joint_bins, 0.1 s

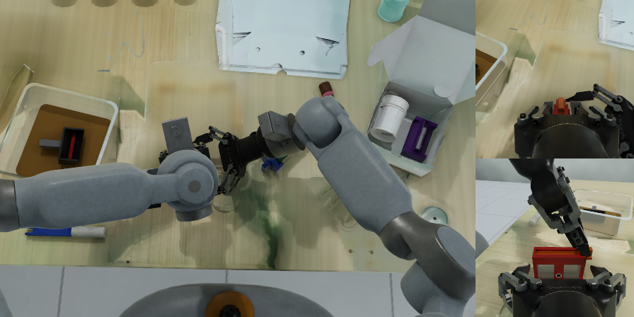R joints -21 70 -31 54 20 8 -68, 470 87 36, -21 84 -50, 97 24 0, 101. L joints -7 -56 70 -105 -130 -7 -76, 504 101 79, 48 11 -87, 24 -97 1, 30. Camera 91 -19 1251, 32 1 -95, 3 -100 0

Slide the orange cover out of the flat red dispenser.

130 128 124 128 131 129 130 255 127 128 130 129 128 127 130 72
